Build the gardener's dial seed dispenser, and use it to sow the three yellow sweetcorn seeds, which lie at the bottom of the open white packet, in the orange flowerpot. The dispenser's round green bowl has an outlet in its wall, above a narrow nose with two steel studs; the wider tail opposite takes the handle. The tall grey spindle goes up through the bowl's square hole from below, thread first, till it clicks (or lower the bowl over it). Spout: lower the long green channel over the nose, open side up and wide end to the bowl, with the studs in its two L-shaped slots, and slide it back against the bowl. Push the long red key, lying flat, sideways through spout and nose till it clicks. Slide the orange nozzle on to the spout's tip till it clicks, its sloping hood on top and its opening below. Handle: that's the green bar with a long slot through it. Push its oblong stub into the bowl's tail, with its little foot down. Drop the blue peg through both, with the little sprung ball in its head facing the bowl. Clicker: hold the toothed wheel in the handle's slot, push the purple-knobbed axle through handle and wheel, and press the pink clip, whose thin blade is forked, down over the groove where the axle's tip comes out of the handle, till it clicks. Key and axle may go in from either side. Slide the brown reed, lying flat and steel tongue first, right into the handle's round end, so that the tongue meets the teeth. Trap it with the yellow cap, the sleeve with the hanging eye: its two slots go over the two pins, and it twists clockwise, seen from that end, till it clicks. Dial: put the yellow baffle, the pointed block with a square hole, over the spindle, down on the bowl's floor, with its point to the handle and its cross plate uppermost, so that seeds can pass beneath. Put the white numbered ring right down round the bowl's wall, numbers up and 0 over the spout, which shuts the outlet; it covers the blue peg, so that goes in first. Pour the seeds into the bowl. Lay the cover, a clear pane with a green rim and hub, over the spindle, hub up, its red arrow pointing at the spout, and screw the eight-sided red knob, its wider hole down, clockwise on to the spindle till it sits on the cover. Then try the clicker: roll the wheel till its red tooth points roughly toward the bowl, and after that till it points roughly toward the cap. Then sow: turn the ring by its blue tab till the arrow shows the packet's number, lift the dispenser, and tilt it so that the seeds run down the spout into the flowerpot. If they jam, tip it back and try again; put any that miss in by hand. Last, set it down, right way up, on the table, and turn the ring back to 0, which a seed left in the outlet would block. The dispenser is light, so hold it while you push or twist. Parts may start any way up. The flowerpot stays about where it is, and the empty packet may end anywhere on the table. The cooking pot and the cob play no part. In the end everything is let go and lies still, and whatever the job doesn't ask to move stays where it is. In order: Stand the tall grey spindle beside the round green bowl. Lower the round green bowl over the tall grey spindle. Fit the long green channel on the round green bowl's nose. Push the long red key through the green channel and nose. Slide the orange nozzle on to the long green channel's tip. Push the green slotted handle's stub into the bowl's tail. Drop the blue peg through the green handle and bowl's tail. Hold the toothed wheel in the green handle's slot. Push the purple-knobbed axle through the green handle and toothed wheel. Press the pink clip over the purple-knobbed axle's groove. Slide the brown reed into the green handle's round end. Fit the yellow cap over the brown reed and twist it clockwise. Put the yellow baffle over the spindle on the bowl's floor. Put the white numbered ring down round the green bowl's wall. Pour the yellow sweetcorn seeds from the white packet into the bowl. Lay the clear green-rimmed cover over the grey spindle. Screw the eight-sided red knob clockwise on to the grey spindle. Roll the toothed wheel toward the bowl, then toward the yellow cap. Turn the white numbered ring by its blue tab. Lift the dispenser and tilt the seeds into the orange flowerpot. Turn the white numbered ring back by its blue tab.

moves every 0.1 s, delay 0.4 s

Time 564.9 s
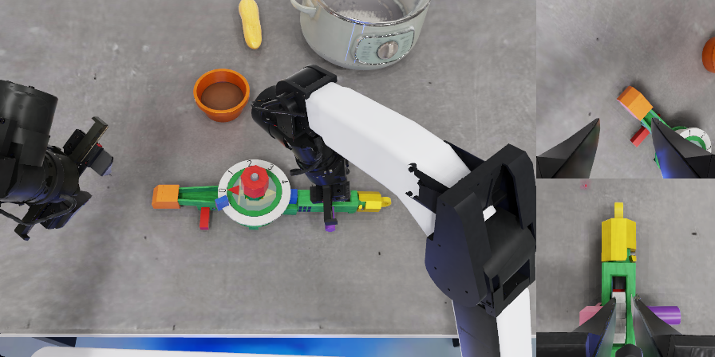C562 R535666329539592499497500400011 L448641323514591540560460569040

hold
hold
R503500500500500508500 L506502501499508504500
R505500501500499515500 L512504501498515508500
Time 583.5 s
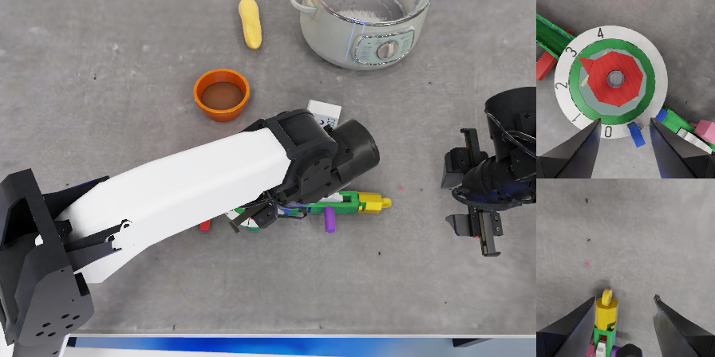C562 R572651319494597524503524403042 L509654325485592535580490559038

R522490498505498493500 L498496504506505505507
R522491498505499494500 L497496503506504504507
R522489497506499494500 L498497502506504504500
R518491498505499494500 L499496502505504503500
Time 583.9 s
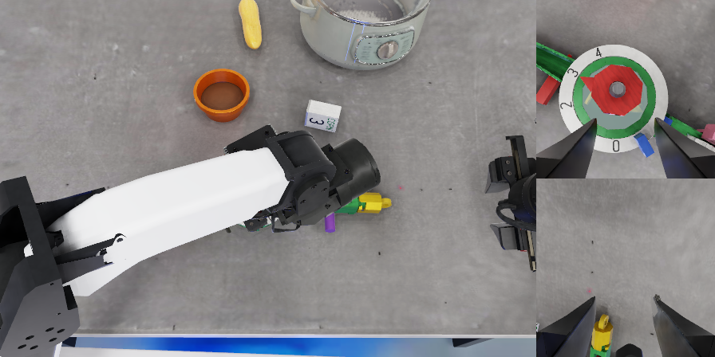C562 R585646315502595532507532406042 L507653326481586547587492550045

R514492500505499495500 L499497503504503503500
R513492501505499496500 L499497503504503503500
R512493502505499496500 L499497502503502502500
R511493502504499496500 L499497501503502502500
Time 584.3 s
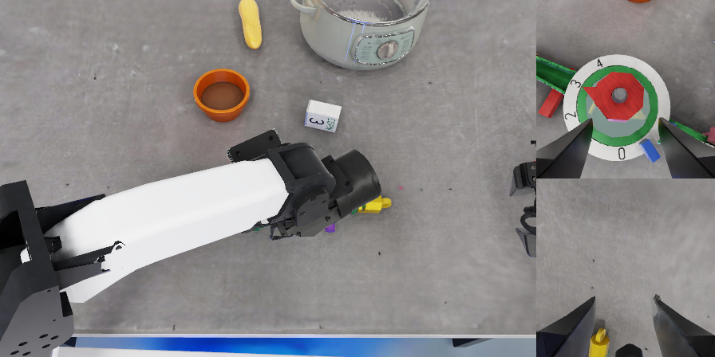C562 R592643313506593536509535407042 L506653327479582553589495545051

R508494503503499497500 L500497502503502501500
R506494503503500497500 L497496503506505505500
R504495504503500498500 L495494503510508510500
R504495504503500498500 L496494503509506508500
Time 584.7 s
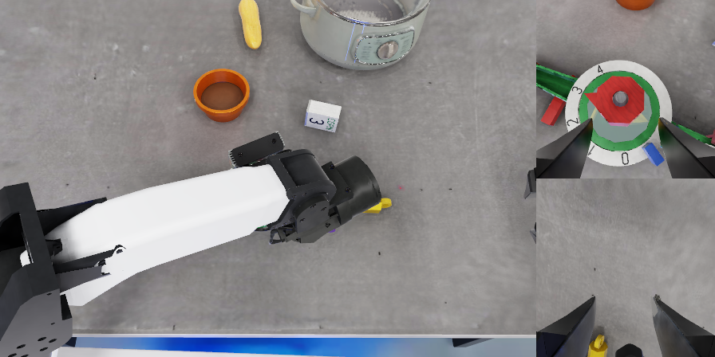C562 R595642312509592539511538408042 L505652327477580556591496542051

R504495504503500498500 L499496503505503504500
R504495504503500498500 L500497503
R504495504503500498500 L500498502
R504495504503500498500 L500498502
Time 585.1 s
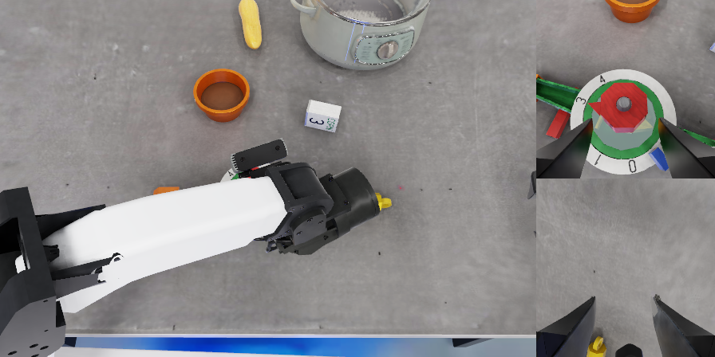C562 R596642312509592539512538408042 L504651327475574563593501536051

R503495504503500497500 L500498502
R503495504503500497500 L500498502
R504495504503501497500 L500498502
R505496504502501498500 L500498501
R505496503502501498500
R505496503503501498500
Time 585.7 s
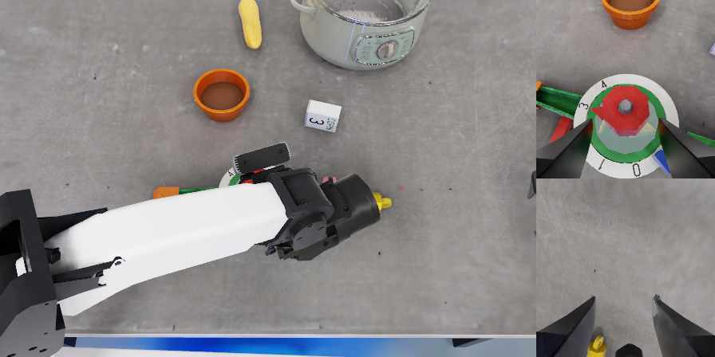C562 R596642312508591539512538408042 L504651327474572565594502535051

R504495503503501497500
R503495504503501498500
R504496504502501498500
R504496504502501498500
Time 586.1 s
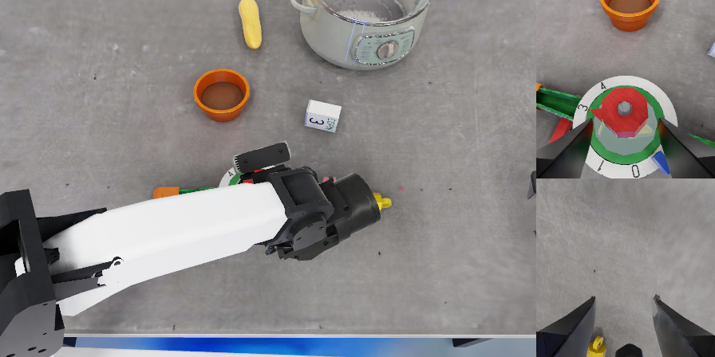C562 R596642312509592539512538408042 L504651328475571565594502534051

R504495503503501497500
R504494503503500497500
R505495504503500497500
R505496504502501498500
